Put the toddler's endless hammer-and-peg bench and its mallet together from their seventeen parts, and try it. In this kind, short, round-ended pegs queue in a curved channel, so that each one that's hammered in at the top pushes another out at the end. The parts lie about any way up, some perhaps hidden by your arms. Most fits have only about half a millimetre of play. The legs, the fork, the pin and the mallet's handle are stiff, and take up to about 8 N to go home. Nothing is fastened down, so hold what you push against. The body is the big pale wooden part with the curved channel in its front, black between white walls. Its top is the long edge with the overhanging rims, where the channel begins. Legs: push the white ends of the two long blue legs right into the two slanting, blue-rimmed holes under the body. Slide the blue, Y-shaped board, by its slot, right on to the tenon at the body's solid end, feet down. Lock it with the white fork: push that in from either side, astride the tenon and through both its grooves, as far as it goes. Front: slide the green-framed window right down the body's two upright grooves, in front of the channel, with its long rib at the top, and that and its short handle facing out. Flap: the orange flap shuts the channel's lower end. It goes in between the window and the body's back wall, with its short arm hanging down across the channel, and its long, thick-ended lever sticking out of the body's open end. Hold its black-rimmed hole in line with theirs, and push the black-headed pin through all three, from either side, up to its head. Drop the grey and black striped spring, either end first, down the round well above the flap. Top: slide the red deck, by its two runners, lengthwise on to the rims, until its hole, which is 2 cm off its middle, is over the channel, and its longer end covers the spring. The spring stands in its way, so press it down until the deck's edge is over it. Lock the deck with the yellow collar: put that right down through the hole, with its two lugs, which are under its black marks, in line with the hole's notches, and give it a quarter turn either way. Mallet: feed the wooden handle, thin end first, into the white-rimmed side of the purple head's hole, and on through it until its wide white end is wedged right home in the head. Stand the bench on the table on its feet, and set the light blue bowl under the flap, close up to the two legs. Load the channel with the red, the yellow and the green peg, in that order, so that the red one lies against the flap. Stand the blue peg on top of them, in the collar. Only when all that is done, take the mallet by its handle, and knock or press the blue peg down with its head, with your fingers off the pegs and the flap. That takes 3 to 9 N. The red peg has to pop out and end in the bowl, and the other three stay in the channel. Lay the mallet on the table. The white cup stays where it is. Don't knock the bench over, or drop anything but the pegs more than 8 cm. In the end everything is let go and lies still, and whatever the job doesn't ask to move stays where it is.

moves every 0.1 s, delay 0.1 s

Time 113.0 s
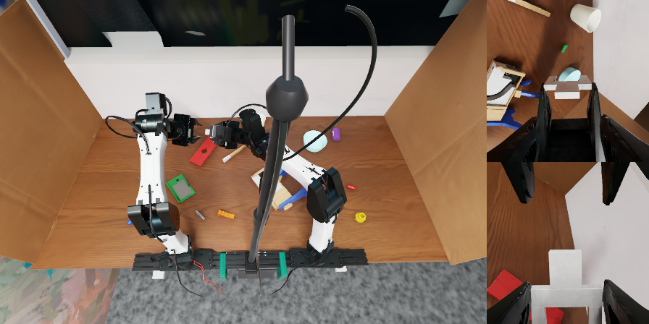C557 R472676393414531541511434574045 L465666387554566552511433573038

hold
hold
R500503501
R500504501
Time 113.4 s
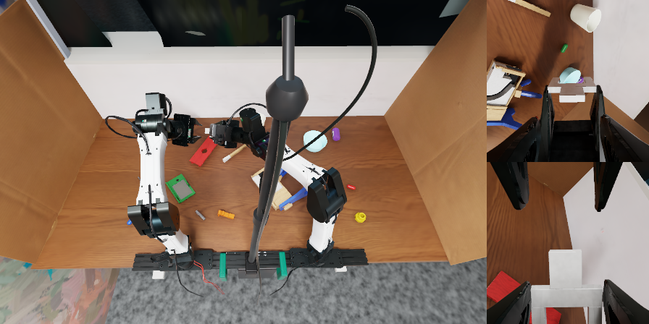C557 R472675393414531541511433573045 L465666387554566552511433573038

R500504501
R500504501 L506505505501499501500
R500504501 L512509509502498502500
R500504501 L515516511
R500504501 L513523508497498502500
R500504501 L509521507497497501500
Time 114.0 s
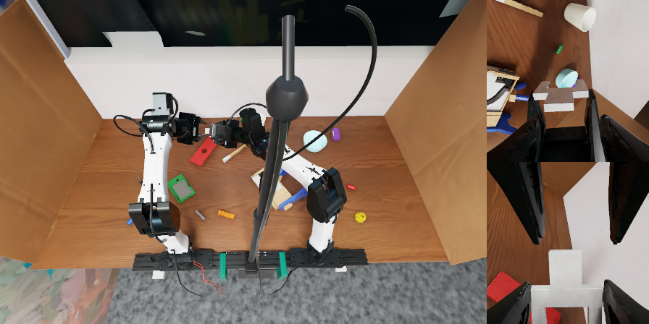C557 R472675393414531541511433573045 L470668390553565554512431571038

R500503501 L508519508498498501500
R500503500 L504517505497498501500
L502514502497498501500
L500512501
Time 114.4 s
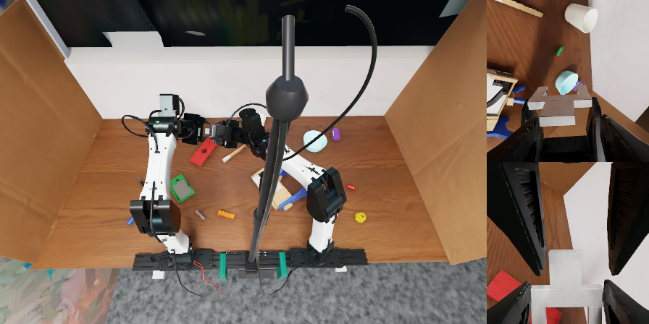C557 R472675393414531541511433574045 L472670392553565554512431571038

L500511501
L500510501
L500510501
L500508500
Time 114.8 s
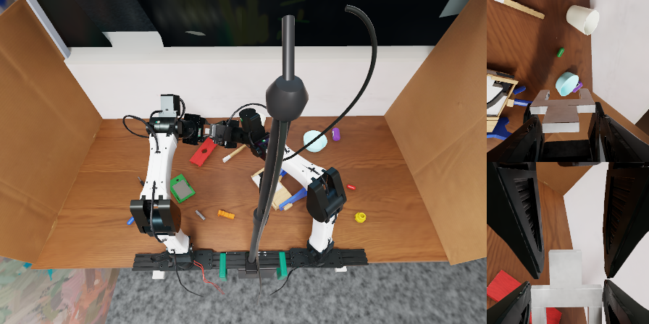C557 R472675393414531541511433574045 L472672392552566554511432572038

L499504500
hold
hold
L500500500500500500470
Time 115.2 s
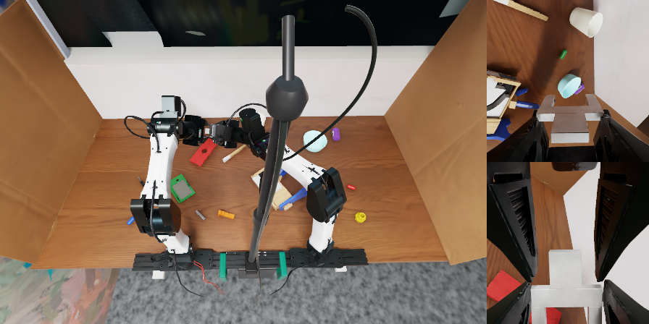C557 R472675393414531541511433574045 L471673392551567554511432573038

L500500500500500500470
L500500500500500500487
L500500500501500500489
L500500500501500500489
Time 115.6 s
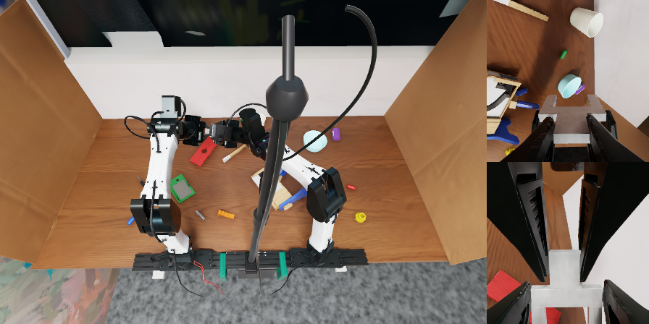C557 R472675394415531542512433573045 L471673392552567554511433573020

L500499499500500500489
L500498499
L500498499
L500498499
L500498499
L500498499
L500498499
L500498499
L500498499
L500497500
L500497500
L500497500
L500497500
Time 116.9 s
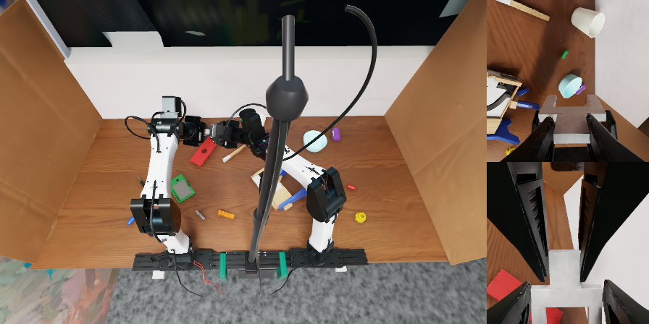C557 R472676393415531542511434574045 L471674392552567553511433573020

L500497500
R500499500501500500514 L500497500
R500499500501500500512 L500497500
R500499501501500500508 L500497501
R501498501
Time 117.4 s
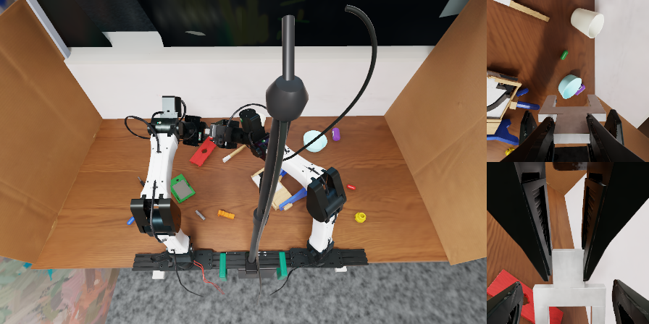C557 R472676393414531541511434574057 L471673392551567554511433573019

R500498501
R500498501
R516491494500501501500 L507505499505510507490
R531484487 L514510498510520514490
R552485494493509502500 L523514498514529519490
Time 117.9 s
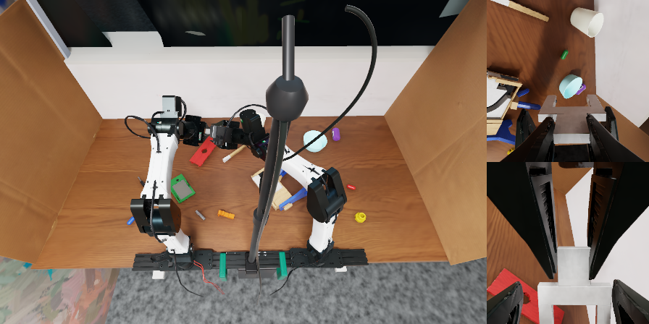C557 R475677392415532541511434575057 L474673391552567552519431570019

R566488505488517502500 L526518499516533521490
R575497516483525503500 L528523499515535522490
R578506520479529503500 L529526498515536522490
R580510518478532503500 L529525497516536521490
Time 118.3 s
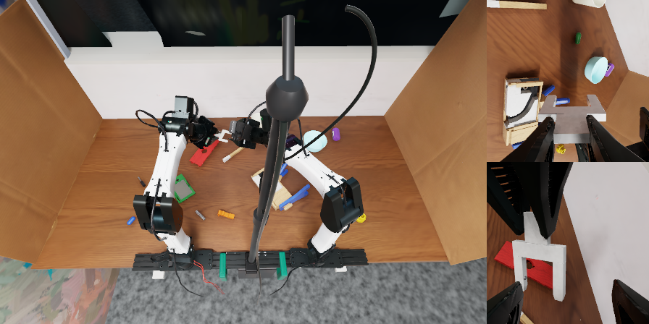C557 R498676395424540552526446580057 L484677389555571544553429547019

R581510516479533504500 L529523496517537520490
R581508510481534504500 L529524495516537519490
R582508506481535505500 L530524494516537519490
R581509499482535505500 L529524493517537518490
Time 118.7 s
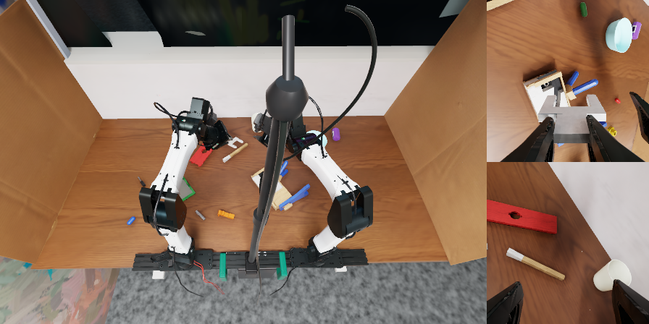C557 R524682399444554563553465577057 L494683386557575535576436513019

R580510495483536506500 L529523492517537517490
R578510488484536506500 L528523491517538516490
R577510484484536506500 L528524490517538515490
R575510478485537506500 L527524489517538514490
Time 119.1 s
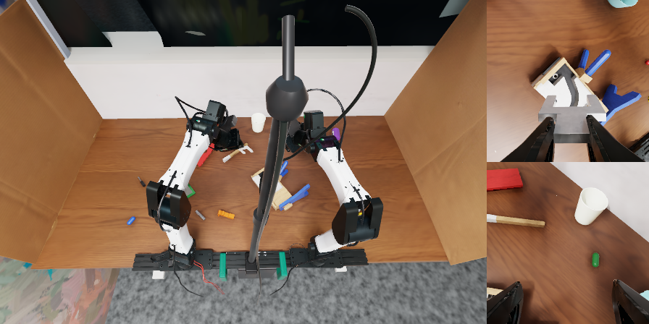C557 R549687396465566567579481559057 L504688382557578526582449473019

R573510475486537506500 L527523488517539514490
R569511468486537506500 L527524487517539513490
R567510465486538506500 L527524487517539513490
R563510460487538505500 L526524485517539512490
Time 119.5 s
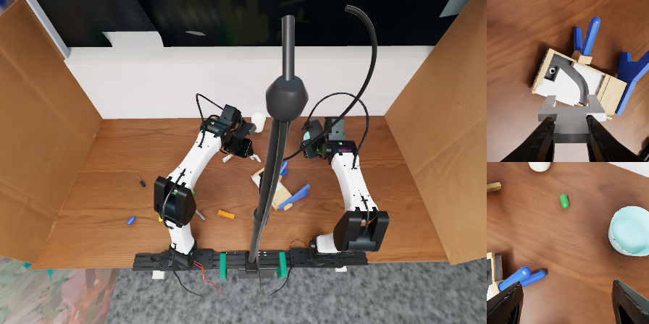C557 R572692386486577563596494529057 L514693377555582517569466436019

R560509457488538505500 L525524485517540511490
R555510452489538504500 L524524484516540510490
R551509450489538504500 L524524483516540510490
R544508451490535503500 L524524481516541509490
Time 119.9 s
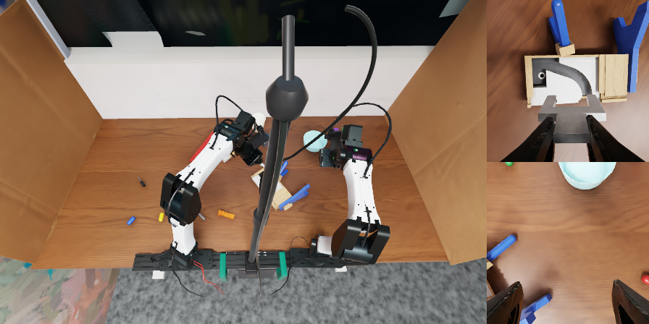C557 R590696371504585552600500492057 L522698370552585509541484410019

R539507453491532503500 L524523480515541508490
R529506459492526502500 L523523480515541508490
R522505464493520501500 L523523480515541507490
R514502478496513500500 L522524479515541507490
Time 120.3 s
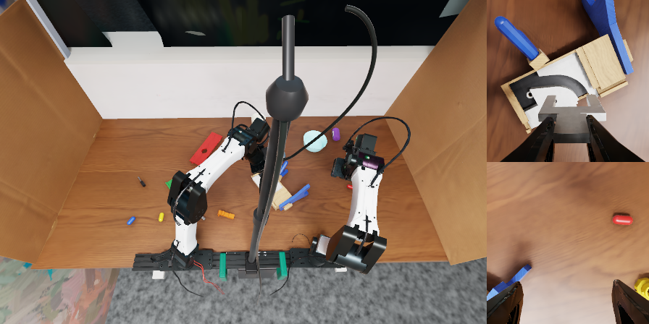C557 R599699358513590541594501466057 L530703363548588502502501400019

R509501487498508499500 L521524478514541506490
R506500493499505499500 L520524477514542506490
R505500493499504499500 L519525476513542505490
R504499494499504499500 L519525476513541505490
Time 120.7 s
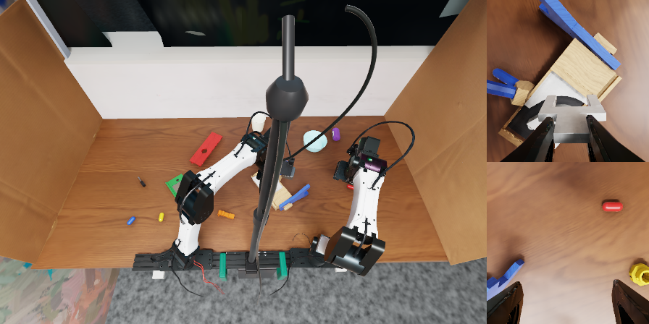C557 R601699356515591539593501462057 L537708355543590496462514409019

R504499494499504499500 L518526475512541504490
R503499495500503499500 L516526476510538504490
R503499497 L515525476509536504490
R501500498 L512524480506529503490
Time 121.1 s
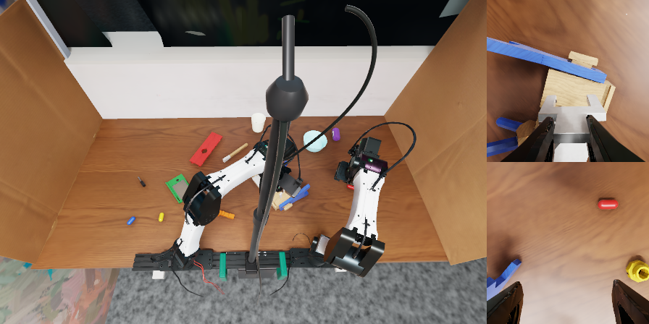C557 R601699354517591539592500460057 L543713347537592491430521432019

L511523482505524503490
L507525489502515503490
L506527493500508503490
L504529498499504502490
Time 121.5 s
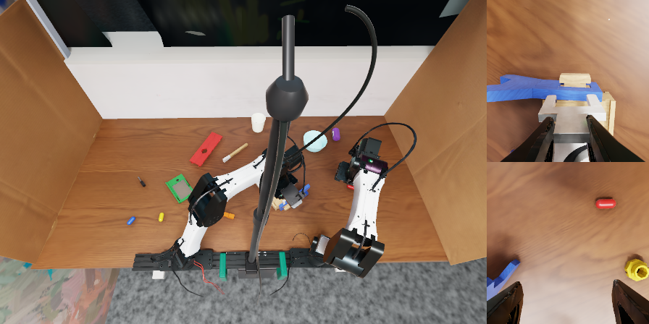C557 R602699354517591538591500459057 L547716342535593489419524447019

L502532498498502503490
L498530497497501504490
L496526496496501505490
L496521495496501504490
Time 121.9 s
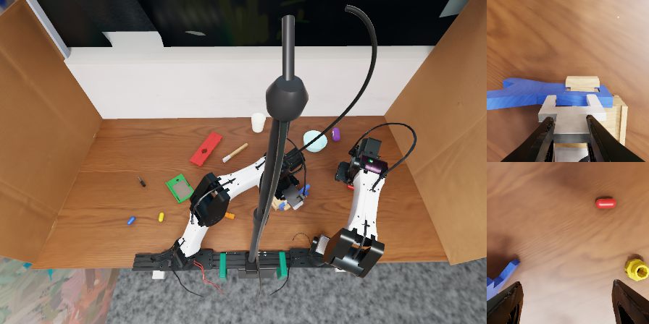C557 R602699354517591538591500459057 L548719343535593490419525447019

L497519496497501504490
L496519496497501504490
L496519496497501504490
L497517496497501503490
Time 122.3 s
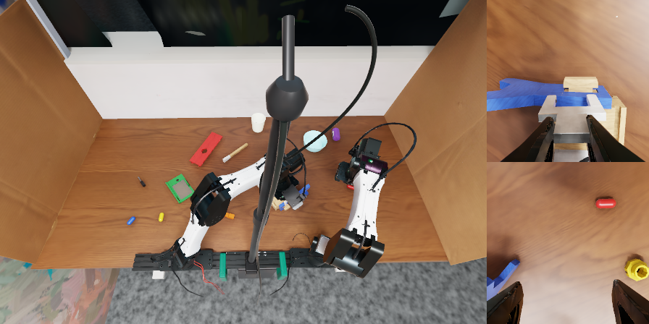C557 R602699354517591538591500459057 L547722343534593488419523447019

L499510497
L500504498
hold
hold
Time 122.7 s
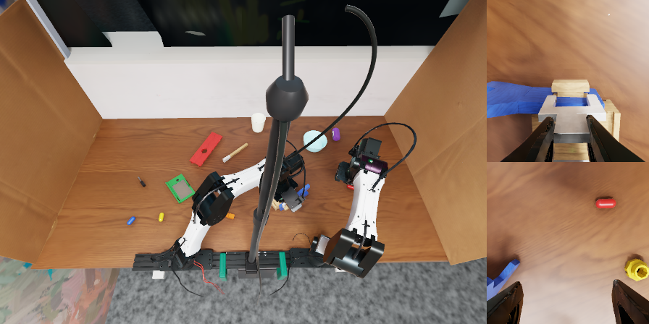C557 R602699354517591538591500459057 L547725342532594487418521447019

hold
hold
R500500500500503501500 L501487497499498500490
R501500500501506502500 L502475495499496501490
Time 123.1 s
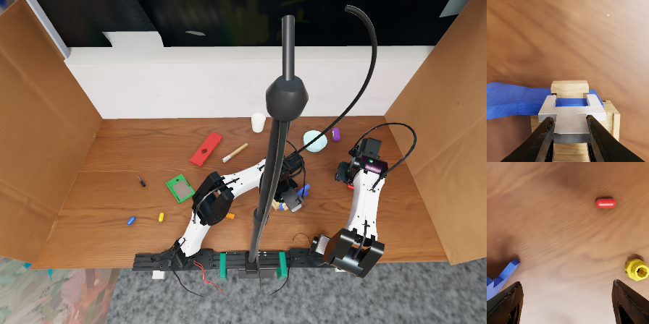C557 R602699354517591538591500459057 L547725342532594487418521447019

R489506506500514507534 L494464507499487500490
R477511511499520511534 L489457523500478499490
R463519515496525514516 L471460539500467499490
R454524516493528516500 L458458554502460498490
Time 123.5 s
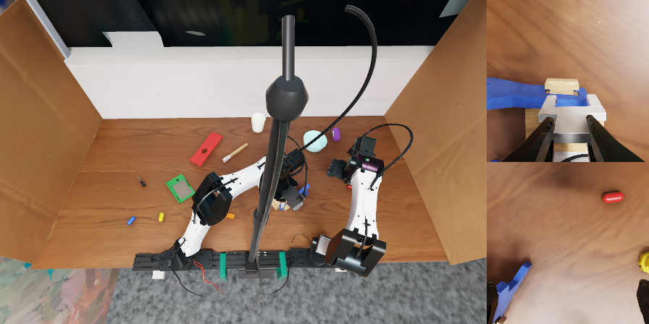C557 R595701357514592536585507448090 L543719344530594486425514436019

R448526513492530514500 L446459557502456498490
R446525510492531511500 L438465551501455500490
R444523505493531507500 L434473543499455501490
R444523501493531504500 L432478538499456501490
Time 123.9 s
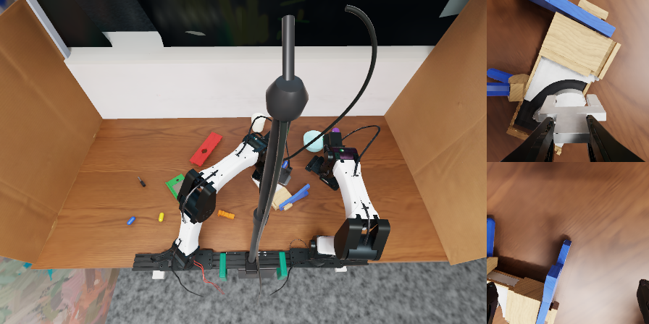C557 R575710360508597523570511430090 L526710361534594501459515410019

R445523496494529501500 L431479533499456500490
R446523493495528499500 L429478530499456500490
R451524489496522496500 L429478525500455499490
R455525487497516495500 L429479522500455499490
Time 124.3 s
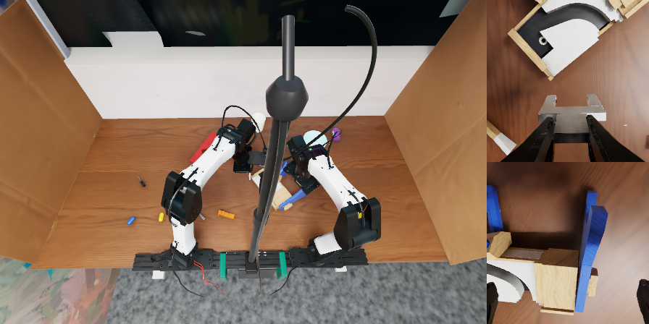C557 R555717357511598514555506417090 L504707371531594511501511401019

R473530491498508495500 L429481516500455499490
R488535495498502495500 L429481513501455499490
R499526499498500495500 L429483508501456499490
R501514499499499496500 L429483505502456498490
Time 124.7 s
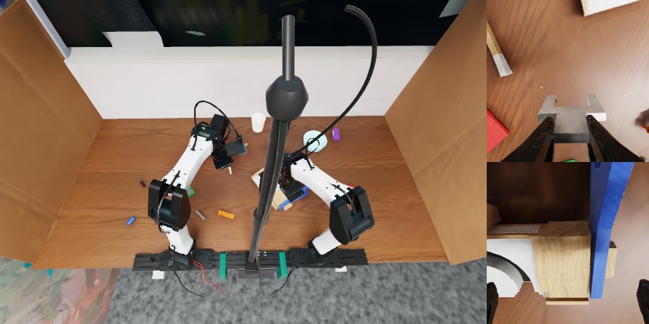C557 R548727353514598510551501414090 L483704375525595521544508410019

R500505502500499497500 L430484500502455498490
R500503502501499497500 L431485497503455498490
R500502502501499497500 L433486493503455498490
R500502502500499497500 L433487489503455498490
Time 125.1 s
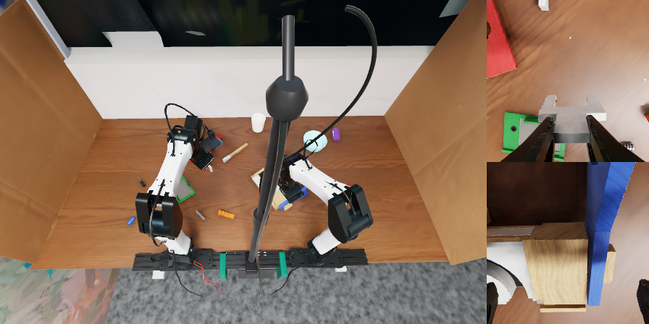C557 R548727353515598510552501414090 L462703374516594529578506437019

R499502502 L435488485504455498490
R499502502 L437488482504456498490
R499500502 L440489477504456499490
R499499502 L442490475504455499490
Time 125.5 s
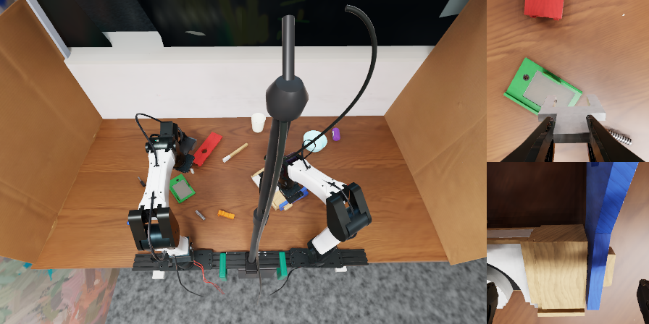C557 R549728353517598509552499415090 L443701368506594534597503476019

R499498502 L444492471505456499490
R499499501 L446493469505456499490
R499499501 L451493468505459499490
R499499501 L456494469505462500490
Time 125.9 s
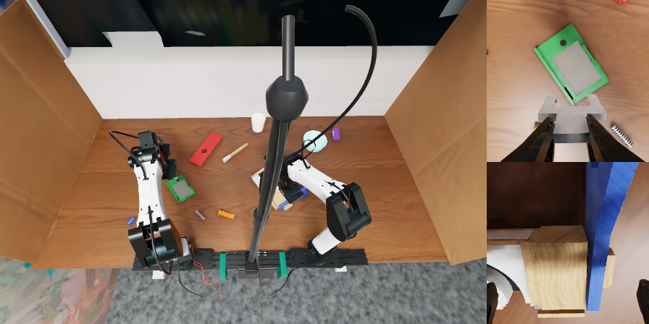C557 R549728353517598510552499415090 L428701359494593536598499518019

R499499501 L464495472504469501490
R499499501 L470495475503476502490
R499499501 L480494483502484503490
R499499501 L487494490502490503490
